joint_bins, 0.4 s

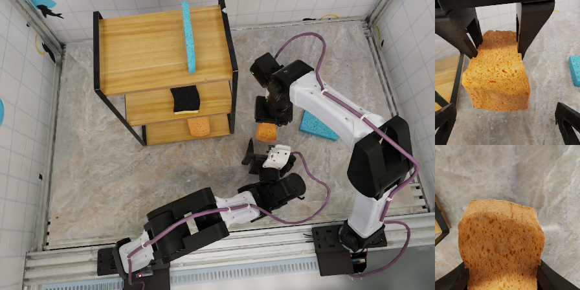R joints 28 117 95 -66 -3 38, 349 -111 92, 2 6 -100, -18 -98 -7, 41. L joints -74 124 64 25 -59 -22, 281 -104 77, 95 -14 -28, -19 -97 -15, 95. Camera 28 58 873, 32 -2 -95, -9 -100 -1

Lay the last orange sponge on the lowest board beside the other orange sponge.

128 127 128 127 127 129 81 138 134 139 130 137 136 254
